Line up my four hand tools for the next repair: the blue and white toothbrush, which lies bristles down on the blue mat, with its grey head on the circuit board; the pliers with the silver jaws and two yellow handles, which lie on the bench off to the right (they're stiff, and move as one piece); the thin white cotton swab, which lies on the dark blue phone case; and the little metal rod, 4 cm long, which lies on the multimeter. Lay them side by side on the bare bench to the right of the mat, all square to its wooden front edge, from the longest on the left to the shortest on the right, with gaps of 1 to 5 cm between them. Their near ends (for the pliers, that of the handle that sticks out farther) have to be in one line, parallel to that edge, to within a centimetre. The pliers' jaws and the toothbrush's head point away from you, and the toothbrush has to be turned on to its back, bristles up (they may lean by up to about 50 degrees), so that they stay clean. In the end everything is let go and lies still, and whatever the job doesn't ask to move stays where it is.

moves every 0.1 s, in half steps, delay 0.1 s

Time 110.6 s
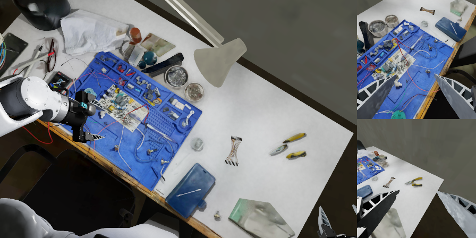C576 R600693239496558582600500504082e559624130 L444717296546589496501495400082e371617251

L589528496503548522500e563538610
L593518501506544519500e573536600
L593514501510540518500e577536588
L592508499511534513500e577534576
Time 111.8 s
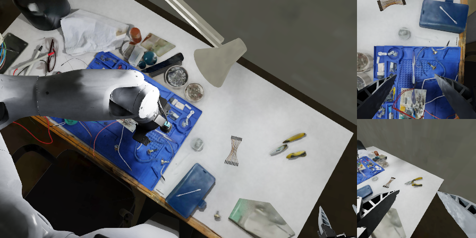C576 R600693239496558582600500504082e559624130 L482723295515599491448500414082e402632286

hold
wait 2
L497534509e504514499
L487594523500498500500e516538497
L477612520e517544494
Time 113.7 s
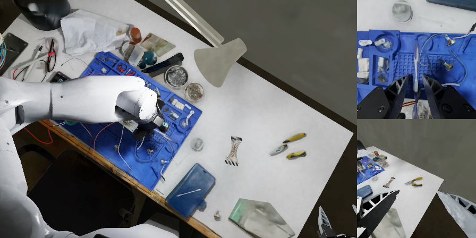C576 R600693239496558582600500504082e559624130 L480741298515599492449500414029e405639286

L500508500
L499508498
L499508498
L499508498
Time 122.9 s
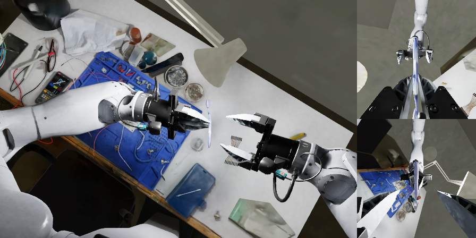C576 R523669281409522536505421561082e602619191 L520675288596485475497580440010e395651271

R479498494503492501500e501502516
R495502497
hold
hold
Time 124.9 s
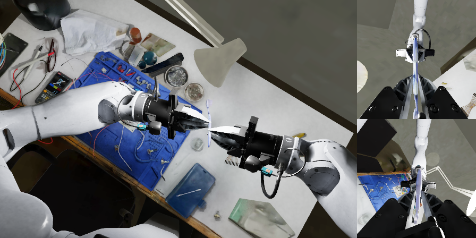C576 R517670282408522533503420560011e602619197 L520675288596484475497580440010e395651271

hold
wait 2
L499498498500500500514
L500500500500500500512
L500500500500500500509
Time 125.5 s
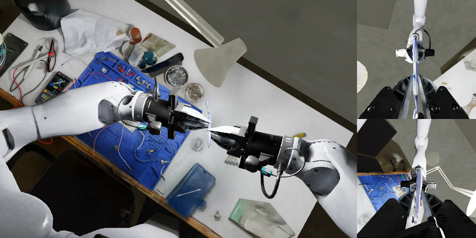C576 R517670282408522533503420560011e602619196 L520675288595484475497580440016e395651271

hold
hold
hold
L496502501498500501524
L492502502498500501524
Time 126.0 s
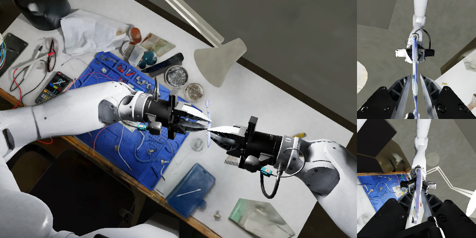C576 R517670282408521533503420560011e602619196 L520675288595484475497580439032e395651271

L490502503501500502513
L489504506
L491502505
L491500505
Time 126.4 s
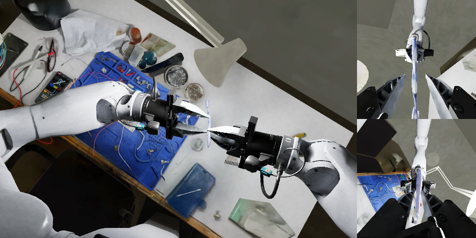C576 R517670282408521533503420560011e602619196 L519675288595485474496580440044e394651271

L491500505
L491502505
L491502505
L489502506
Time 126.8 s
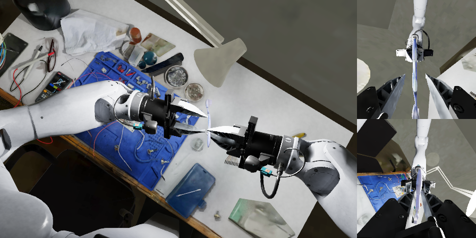C576 R517670282408521533503420560011e602619196 L517675289595485474496580440044e394650271

L491502505
L493502504
L497500503
hold
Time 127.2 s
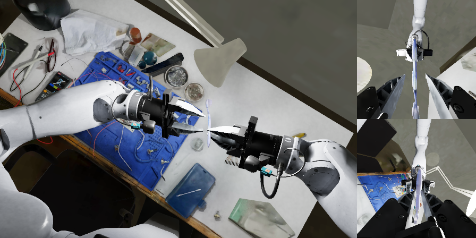C576 R517670282408522533503420560011e602619196 L516676289595485474496580440044e393650271

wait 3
L498506507501498502500e500498500
L496524520504494511500e499494503
L492552540508490525500e497488505
L484574562511486534500e496482508
L469592586512480544500e495478510
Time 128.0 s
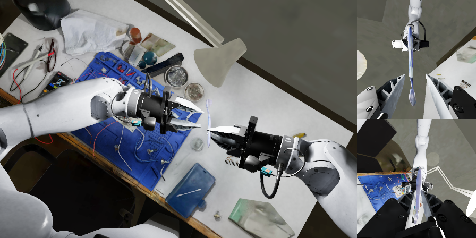C576 R517670282408522533503420560011e602619196 L515683295598498479489581442044e392648271

L447606603512476555500e491472511
L421612620510472562500e490468509
L392610632506466565500e489464510
L357602637503462568500e488462508
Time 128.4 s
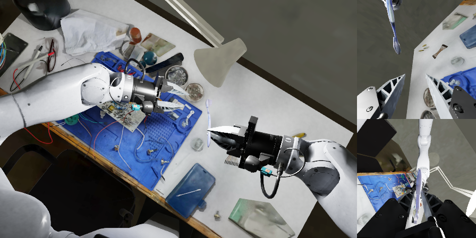C576 R517670282408522533503420560011e602619196 L502707316592539498467575443044e391643273

L325588635498458570500e487460506
L302566623491452570500e486460502
L287544601488446565500e485460501
L283520575483444558500e484462497
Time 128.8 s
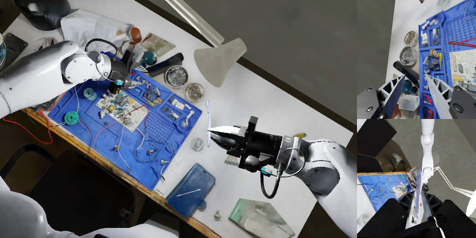C576 R517670282408522533503420560011e602619196 L465725342557580520454550427044e388635274

L283502545477442552500e484464495
L299482521476440543500e485466494
L321472499476440535500e485468492
L349464482475442527500e487474492
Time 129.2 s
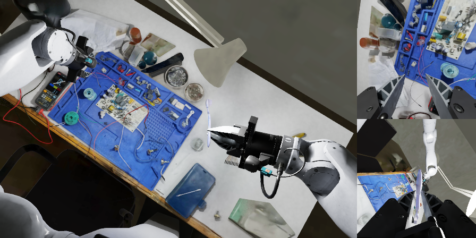C576 R517670282408522533503420560011e602619196 L418725348511598517483518403044e385628273

L377462471477448520500e489478491
L408464469482454514500e489482491
L431470470484462509500e491486492
L457476478489472504500e494490496
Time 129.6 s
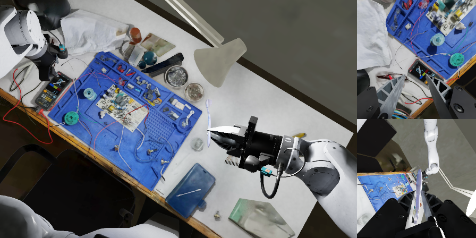C576 R517670282408522533503420560011e602619196 L397718341496600502515503401044e383624271

L475486487494484502500e497494497
L491494497498494501500e500496500
hold
hold
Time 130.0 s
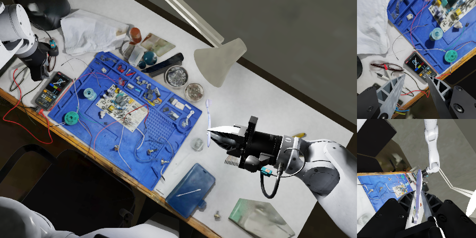C576 R517670282408522533503420560011e602619197 L394717339495600499522500403044e382623271

hold
hold
R499508498499498498491e499502504
R497530497500492487491e499504515
R495562497500486475491e499508528
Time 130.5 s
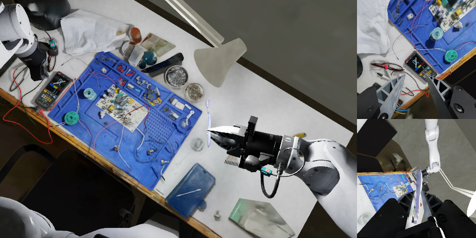C576 R517672281408525531498420560011e602620199 L394716339495600499523500403044e382622271

R496588499501482464491e495514542
R501610502502478453491e492522553
R510622511504474446491e487528563
R516628524506474441491e481536571
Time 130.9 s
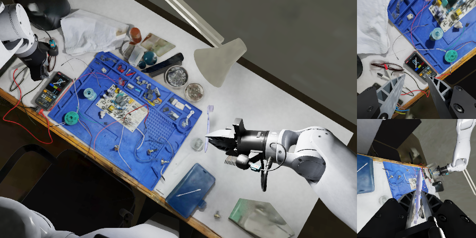C576 R518691282416551520468424557011e600623206 L394716339495600499523500403044e382622271

R523630539509476438491e474546574
R526622553511480437491e467554574
R526610567514484439491e458562572
R521594577515488443491e449566569
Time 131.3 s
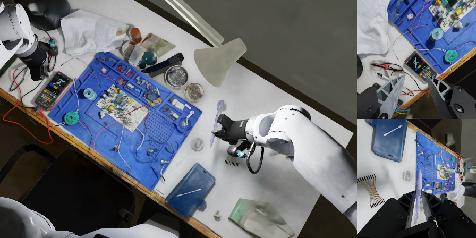C576 R527717292447583515428446544011e595632220 L394716339495600499523500403044e382622271

R516578583516496446491e443570563
R510562583516502451491e436572555
R503548575515506455491e431572546
R498536566513512462491e430568537
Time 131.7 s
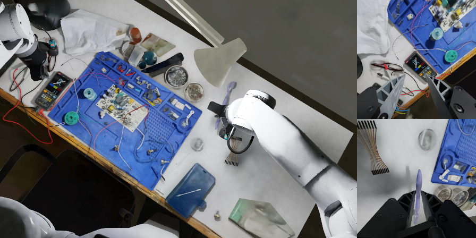C576 R534732310485596526411476538011e584645232 L394716339495600499523500403044e382622271

R491528551511516469491e431562529
R491520537510516474491e435554519
R488516523508516479491e441546513
R489514512503514484491e451538510
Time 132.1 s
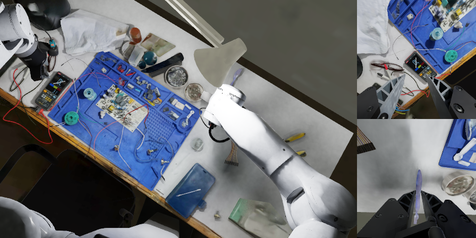C576 R536736320513593534412494547011e571656237 L394716339495600499523500403044e382622271

R489510506501510489491e462528506
R490506501501506496491e478516503
R494504500e490508501
hold
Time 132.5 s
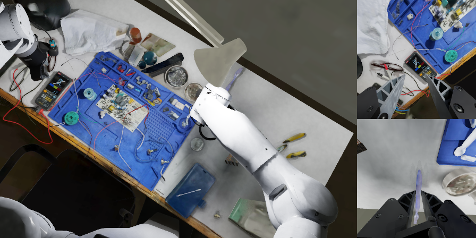C576 R535737322521591535415500553011e565661238 L394716339495600499523500403044e382622271

hold
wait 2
R503512503494498502491
R507522508487496506491
R507516508490498508491
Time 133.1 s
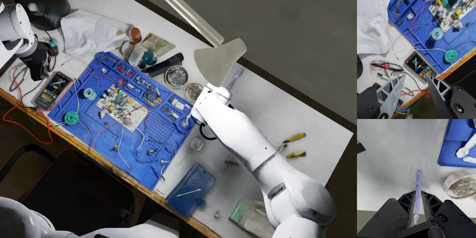C576 R535739322519593532414500552011e564661239 L394716339495600499523500403044e382622271

R504514507
R499522504
R498518501
R499508496500500500514
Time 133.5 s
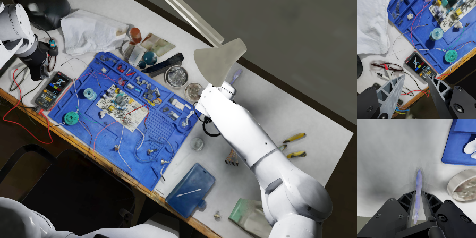C576 R536743323517594529414500551011e562661240 L394716339495600499523500403044e382622271

R499502498500500500513
R499502498500500500509
hold
hold
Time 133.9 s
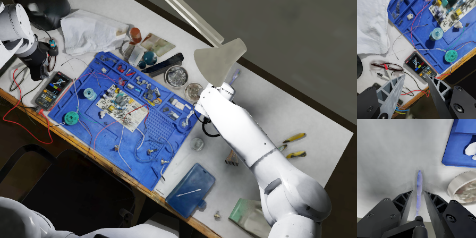C576 R536743323517594529414500551022e562661240 L394716339495600499523500403044e382622271

hold
R500480500500500500528
R500458500500500500528
R506444494502500499540
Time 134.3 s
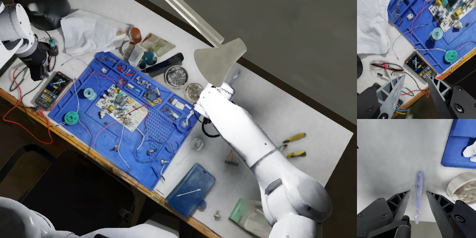C576 R536741322517594528414500551041e563661240 L394716339495600499523500403044e382622271

R515444482502500499535
R513468487500500500522
R508488499500500500506
R503496501
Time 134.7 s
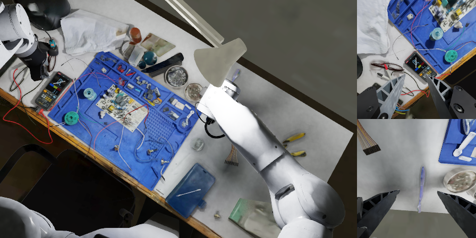C576 R537733320517594529414500551082e567659238 L394716339495600499523500403044e382622271

hold
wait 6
R510500492500488500500
R521500487499476498500
R527500485499478496500
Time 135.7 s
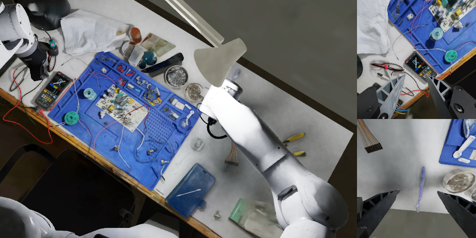C576 R538733320515594530411500546082e569658237 L394716339495600499523500403044e382622271

R525500486497478497500
R525498486497472497500
R525498488499478496500
R525500488499478496500
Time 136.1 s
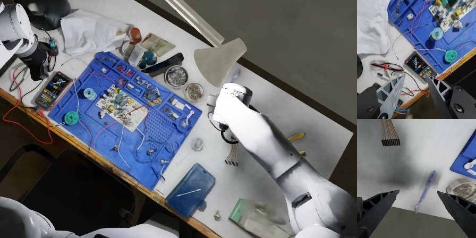C576 R542732317511595530404502529082e575656234 L394716339495600499523500403044e382622271

R524500484497472497500
R525500486497478497500
R527500487497478497500
R525500486497474497500
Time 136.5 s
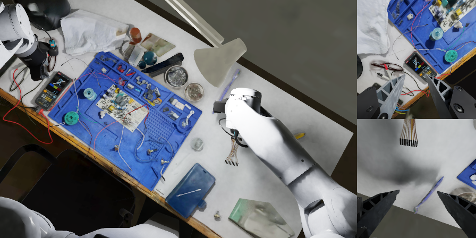C576 R547732314507595530400504509082e581652230 L394716339495600499523500403044e382622271

R525498486499478496500
R525498486497478497500e526462496
R526500483497472497500e528454497
R530496490498478494500
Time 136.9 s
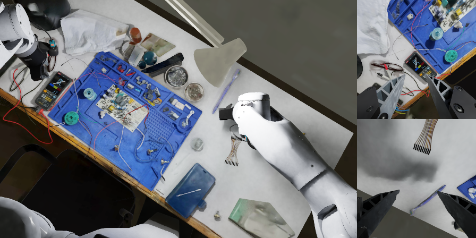C576 R550732311503596529400505492082e585648228 L394716339495600499523500403044e382622271

R528496489497478497500
R523498486497472497500
R525498486499478496500e519458500
R525500486497478497500e518452503
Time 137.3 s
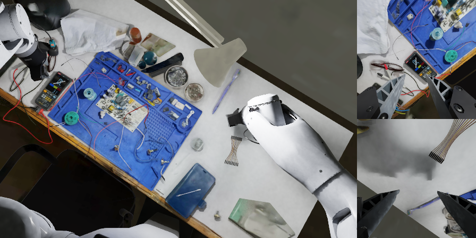C576 R554732308500596528404507474082e589642227 L394716339495600499523500403044e382622271

R530496488499472496500
R529494491499478496500
R527498487497480497500
R525498486497474497500e508456506
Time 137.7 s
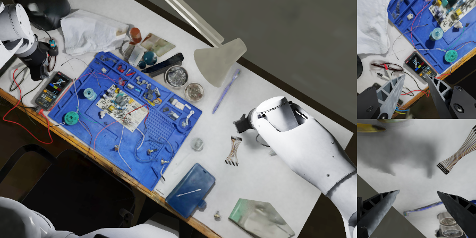C576 R559731305496597526411508455082e592633227 L394716339495600499523500403044e382622271

R525498488499478496500e507456508
R531494492498478494500
R526496489497472497500
R526498489499478496500
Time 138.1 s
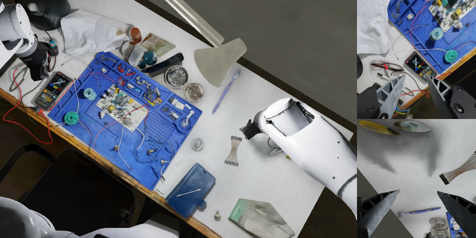C576 R562731303493597523420508441082e593627228 L394716339495600499523500403044e382622271

R528498489499478496500
R527498485497474497500
R526498489497478497500
R524498490497478497500
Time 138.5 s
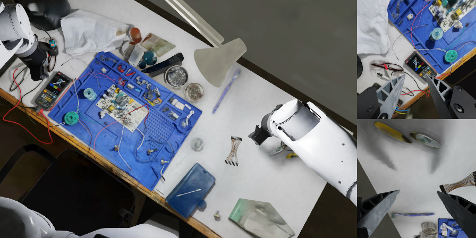C576 R567731300491598520433509426082e594622227 L394716339495600499523500403044e382622271

R527498487497474497500
R523498488499478498500
R525498488499478496500
R527500485497474497500
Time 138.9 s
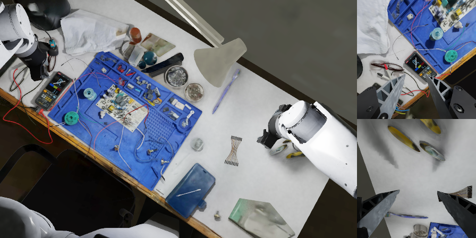C576 R571731297489598517446509416082e594620227 L394716339495600499523500403044e382622271

R523498488497478497500
R525498488497478497500
R525498486497472497500
R525500488497478497500
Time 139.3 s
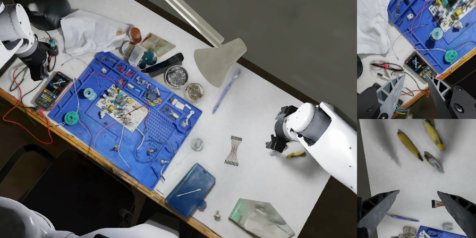C576 R576730294488599512465507407082e594617227 L394716339495600499523500403044e382622271

R523500488497478497500
R525500486497472497500
R523498488497476497500
R523498488497478497500
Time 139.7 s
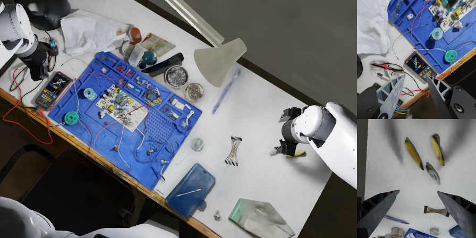C576 R580730292488599509480506402082e594616226 L394716339495600499523500403044e382622271

R523498486497474497500
R521500487499478496500
R520500489499480496500
R520500489497480499500
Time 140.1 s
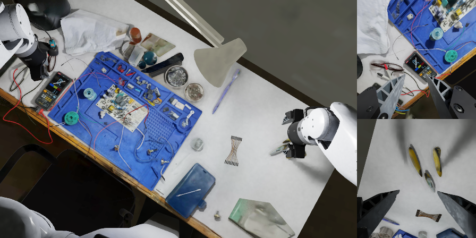C576 R584730289489599505499505400082e594614226 L394716339495600499523500403044e382622271

R522500489497480499500
R518500490497484497500
R516500491497486497500e494486513
R515498493497486499500e492484513
